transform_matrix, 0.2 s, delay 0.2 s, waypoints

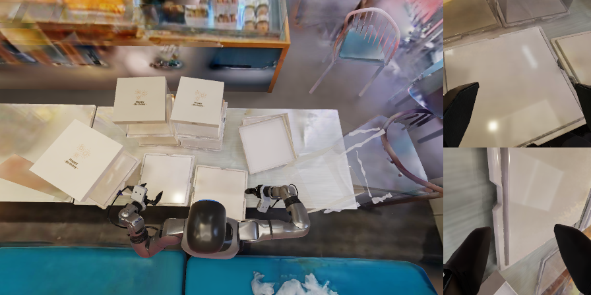R 172 -178 84, 6 62 -78, 5 78 62, 55. L 164 271 201, 75 -34 -57, -39 -92 4, 82. Camera 16 -30 1150, 35 0 -94, 2 -100 1
right matrix: -0.997 0.053 0.059 0.172 0.078 0.779 0.622 -0.178 -0.013 0.624 -0.781 0.084; gripper: 0.055
left matrix: 0.536 -0.389 0.749 0.164 -0.187 -0.920 -0.344 0.271 0.823 0.044 -0.566 0.201; gripper: 0.082

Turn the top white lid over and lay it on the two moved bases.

right matrix: -0.997 0.060 0.048 0.171 0.076 0.809 0.583 -0.181 -0.004 0.585 -0.811 0.133; gripper: 0.040
